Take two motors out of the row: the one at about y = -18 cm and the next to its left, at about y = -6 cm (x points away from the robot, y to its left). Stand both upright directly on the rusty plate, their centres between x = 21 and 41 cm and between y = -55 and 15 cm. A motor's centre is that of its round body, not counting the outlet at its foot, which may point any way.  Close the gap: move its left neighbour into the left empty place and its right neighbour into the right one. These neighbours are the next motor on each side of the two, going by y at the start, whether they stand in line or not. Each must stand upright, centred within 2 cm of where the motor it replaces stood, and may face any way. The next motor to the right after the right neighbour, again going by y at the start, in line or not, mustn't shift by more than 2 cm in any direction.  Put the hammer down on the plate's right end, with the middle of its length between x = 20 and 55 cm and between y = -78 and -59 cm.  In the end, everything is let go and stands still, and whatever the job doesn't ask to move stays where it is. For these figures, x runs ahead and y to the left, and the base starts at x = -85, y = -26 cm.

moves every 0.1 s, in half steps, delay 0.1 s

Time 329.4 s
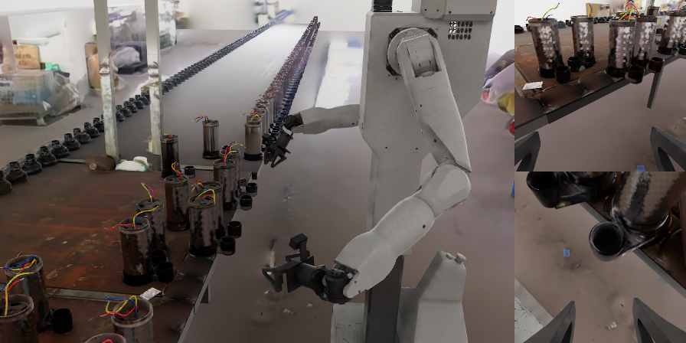C520 R509689787450578461439500579045e643636818 L511679556431515571572500569089e628633580 E500544

B519491500
B519491500
B519491500
B519492500
B519492500
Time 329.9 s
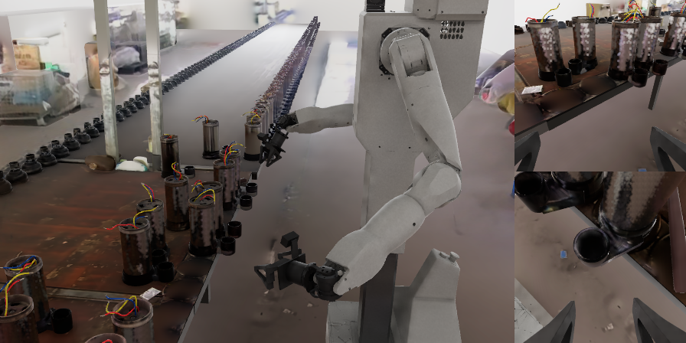C520 R503689790450578461439500579045e638636821 L506679559431515571572500569089e623633583 E500544

B519492500
B519492500
B519491500
B518491500
B518491500
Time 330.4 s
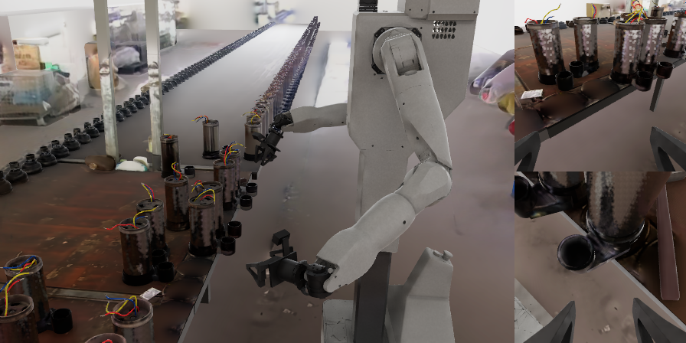C520 R498689793450578461439500579045e633636823 L500679561431515571572500569089e617633586 E500544

B518492500
B519492500
B519492500
B519492500
B519491500
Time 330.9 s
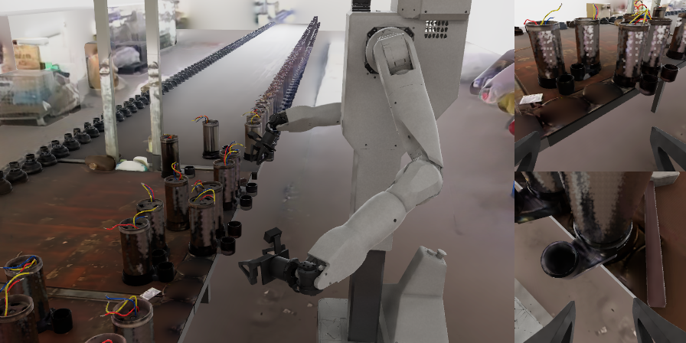C520 R492689796450578461439500579045e627636826 L495679564431515571572500569089e612633589 E500544

B519491500
B519491500
B519492500
B519492500
B519492500
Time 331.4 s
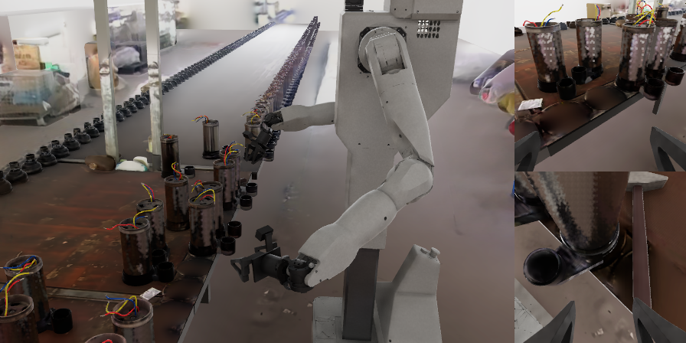C520 R487689799450578461439500579045e622636829 L490679567431515571572500569089e606633592 E500544

B518492500
B518492500
B518492500
B519492500
B519491500
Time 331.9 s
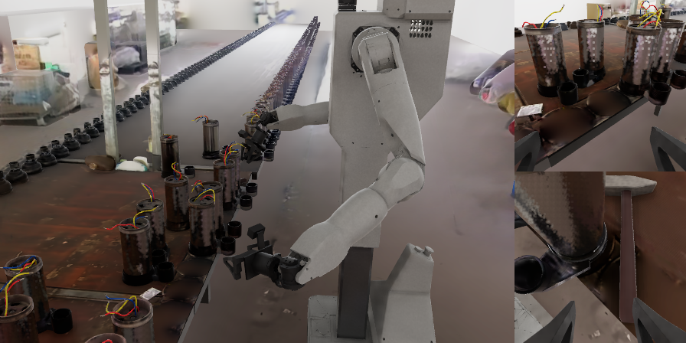C520 R481689801450578461439500579046e616636832 L484679570431515571572500569089e601633595 E500544

B519491500
B519491500
B519492500
B519492500
B514494500
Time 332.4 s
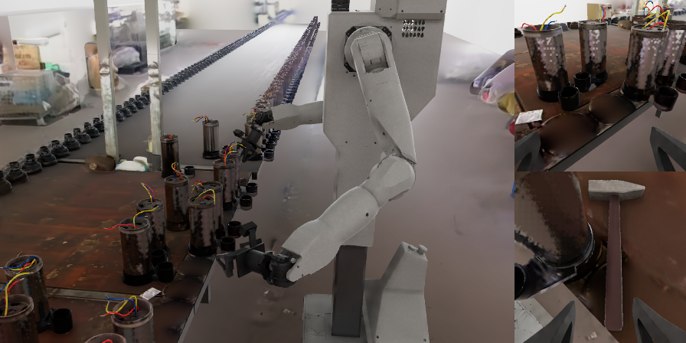C520 R476689804450578461439500579046e611636835 L479679573431515571572500569089e596633597 E500544

B509495500
B505497500
hold
hold
hold
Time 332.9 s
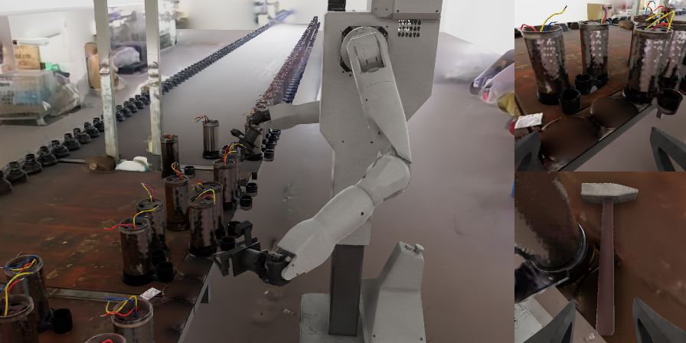C520 R474689805450577461439500579046e608637835 L477679574431515571572500569089e593633599 E500544

hold
R496508498
R494518497
R483538489500502504500
R478558484
R474576478496504502500
R470580477496504502500
R469572485498506504500
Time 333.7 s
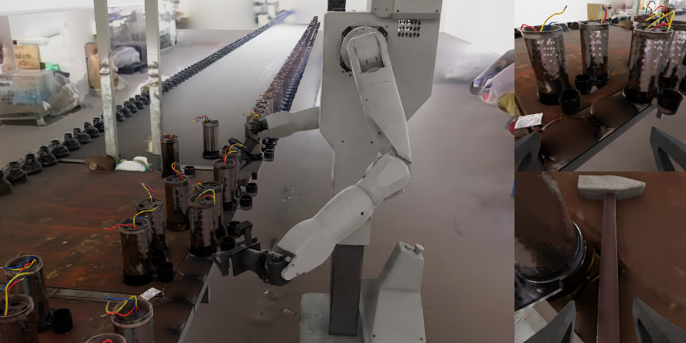C520 R469703802448576461440499580046e605641830 L477679574431515571572500569089e593633599 E500544

R472562482
R479546486
R483536489
R486524495
R488520497
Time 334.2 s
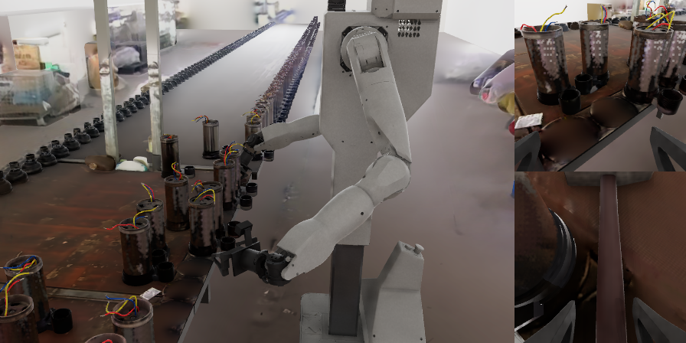C520 R465714799446575461441499581046e600645823 L477679574431515571572500569089e593633599 E500544

R494512497500500500460
R498506496500500500460
R498500498500500500467
R498500498500500500479
R500500498500500500479
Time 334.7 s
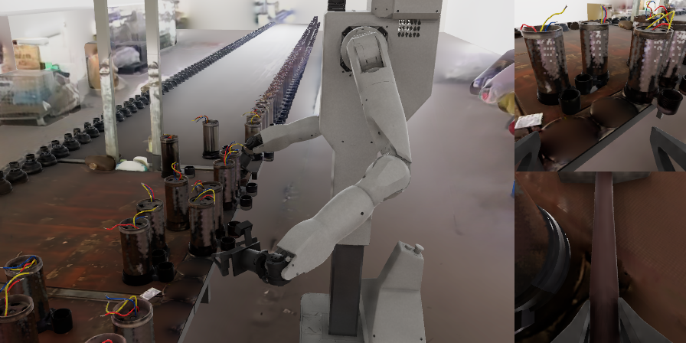C520 R464716800446575462442499581021e598645822 L477679574431515571572500569089e593633599 E500544

R500500496500500500479
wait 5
R496494500
R494486503
R480470506
R467456513
R436458520
R410464528
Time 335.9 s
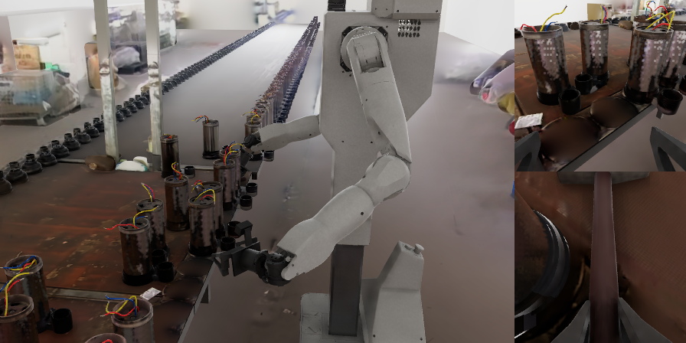C520 R461714799449577462441501581021e593645822 L477679574431515571572500569089e593633599 E500544

R391470534499502506490
R383474539501508506490
R386480530500512504490
R388482522500516504490
R395484517498520504490
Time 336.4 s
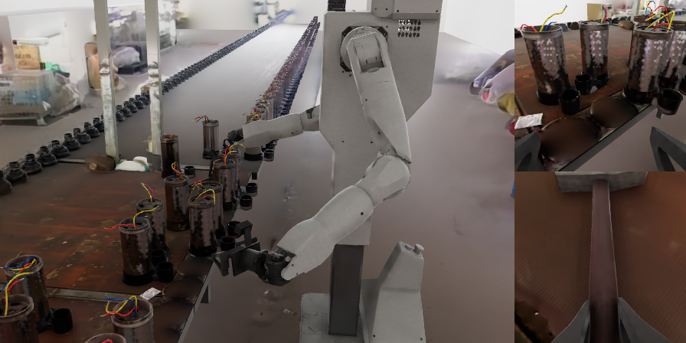C520 R438712808446577466447500585021e573644819 L477679574431515571572500569089e593633599 E500544

R401486515498522504490
R428500506498514504490
R452514502500508504490
R476516504
R491516507
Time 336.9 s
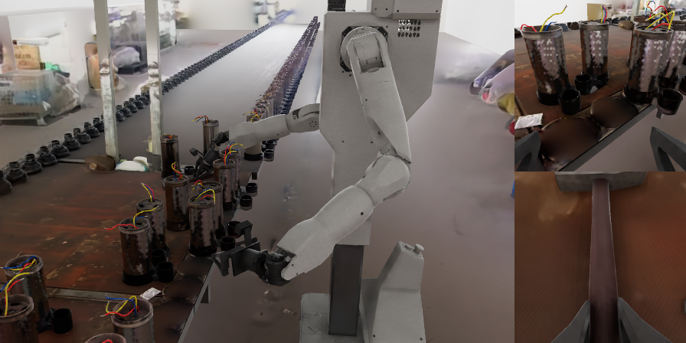C520 R423713808441575470455500589021e560643811 L477679574431515571572500569089e593633599 E500544

R497512510
R499514512
R499508512
R497504512
R497500512
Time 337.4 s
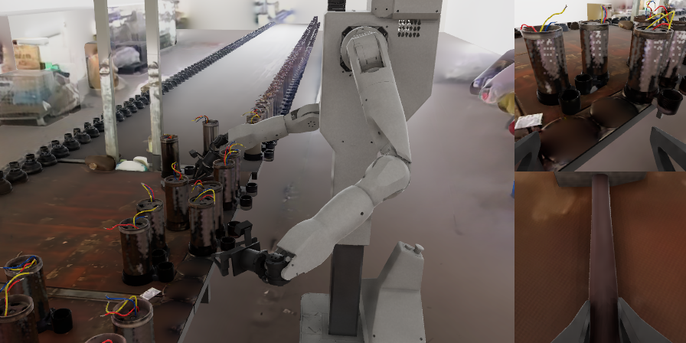C520 R423715808440574470455500589021e558643810 L477679574431515571572500569089e593633599 E500544

R497500512
R499500512
R499500512
R499500510
R499500506
R498500504
R498500504
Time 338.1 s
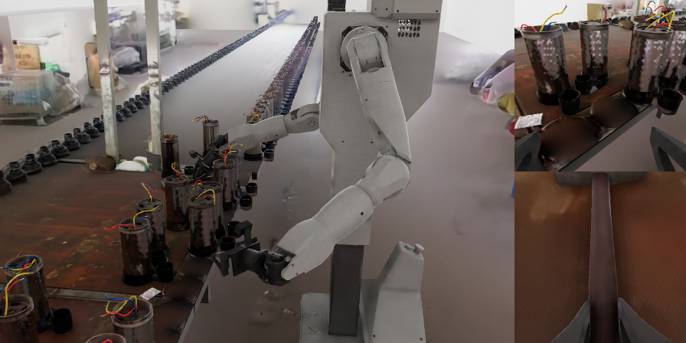C520 R423716808440574471456499590021e558643810 L477679574431515571572500569089e593633599 E500544

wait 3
R500500500500500500524 L491500511
R500500500500500500524 L482500520
R504488502498500500522 L458500544
R510478497496498498505 L439500564
R520454502 L417498588
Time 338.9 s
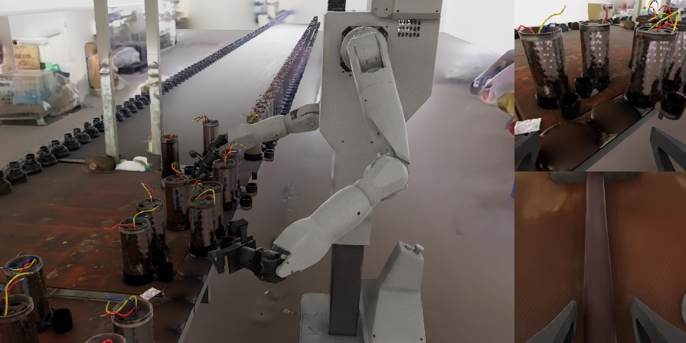C520 R422714809440575472456498590044e560643812 L470679581431515571572500570089e591635601 E500544

R531436507 L404496599
R557424507498498500540 L399494605
R579424505498500500540 L397492605502498500500
R606432495498498500533 L396492603
R622444490498498498513 L396492603
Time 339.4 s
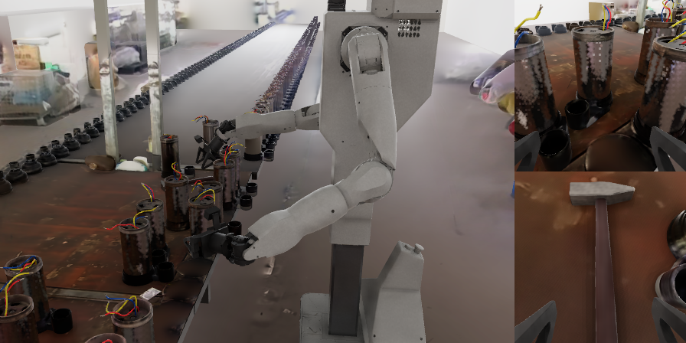C520 R433694810439574472457498590085e575644819 L448680605430516570571499571089e581640609 E500544

R629444485498496498505 L409492590
R633436485e631494535 L418490577
R635428485e635488535 L446496551
R641424484498498500500e637480531 L464498529
R645424484e641474528 L485502511
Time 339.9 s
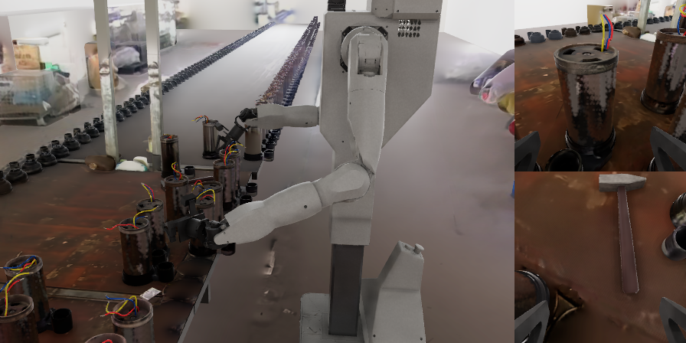C520 R458680809439574471457499590088e599643826 L431679623431514571572500570089e569643616 E500544

R653420481e647466525 L494504503
R659416480498496500500e653458523
R665410478e656450519
R671406477e664440514
R679400476e671430509
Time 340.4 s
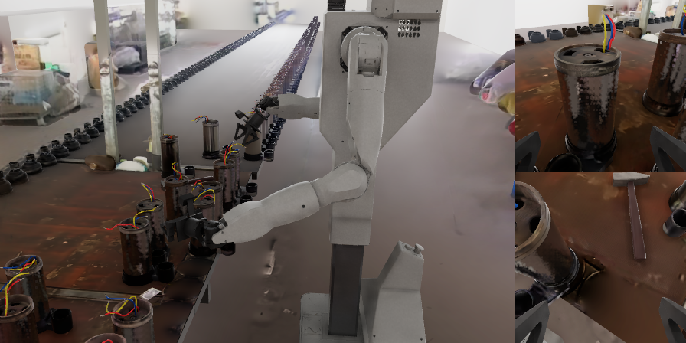C520 R480666808438573471457499590088e622637830 L431679623431514571571500570089e568643617 E500544

R686396474498498500500e681418504
R694390473e690406495
R702384472e699396483
R712376471498496500500e710384466
R706378470e704384450
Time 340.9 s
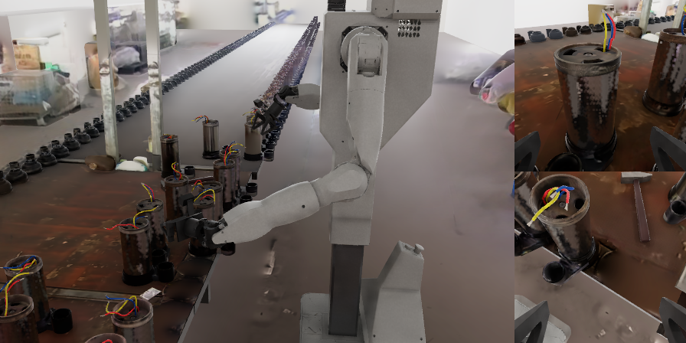C520 R501652808436572472457498590088e643629829 L431679623431514571571500570089e568643617 E500544

R702382468e701386432
R680396468e676402428
R654410471e650416425
R620432473e617434438
R584456477e582450453
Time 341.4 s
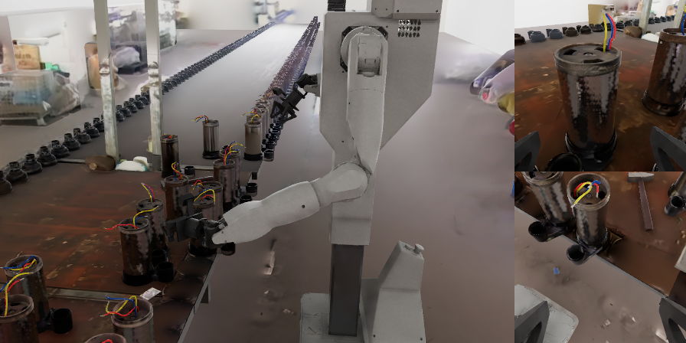C520 R522638806436571471457499590088e661619823 L431679623431515571571500570089e568643617 E500544

R549482482e548470472
R519496488
R504500496
R502500496
R501500494
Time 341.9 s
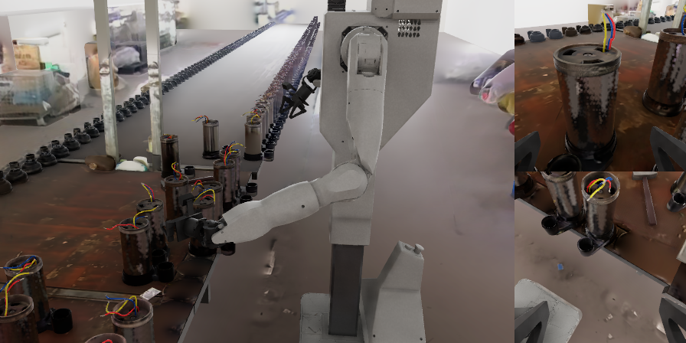C520 R528635805437572471457499590088e670614819 L431679623431515571571500570089e568643617 E500544

R503500494
R502500496
hold
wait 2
L494506505
L489514507502498502500
